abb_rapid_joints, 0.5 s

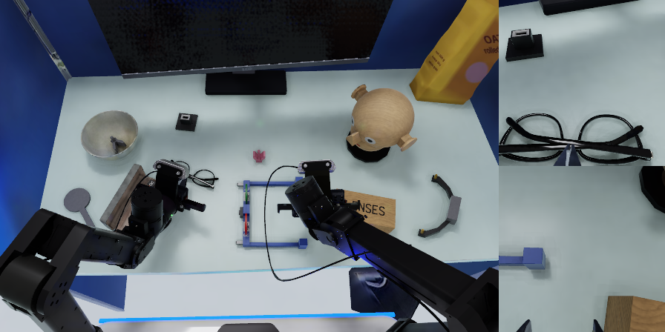R joints 37 86 46 -19 27 29, 325 -167 79, 64 -11 -76, -5 -99 10, 41. L joints -21 104 28 53 -1 -1, 391 145 49, 85 -33 -42, -36 -93 1, 0. Camera -4 -5 864, 46 -1 -89, -2 -100 0
T_ROB_R: MoveAbsJ [36.9,85.8,45.7,-18.9,27.2,29.0], vmax, fine, tool0;
T_ROB_R: g_MoveTo 41.0;
T_ROB_L: MoveAbsJ [-20.9,104.0,27.6,53.2,-0.9,-0.9], vmax, fine, tool0;
T_ROB_L: g_MoveTo 0.0;

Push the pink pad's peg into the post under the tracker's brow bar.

T_ROB_R: MoveAbsJ [40.8,113.1,70.8,-10.9,27.5,29.3], vmax, fine, tool0;
T_ROB_R: g_MoveTo 40.3;
T_ROB_L: MoveAbsJ [-20.9,103.8,27.5,52.9,-0.8,-0.9], vmax, fine, tool0;
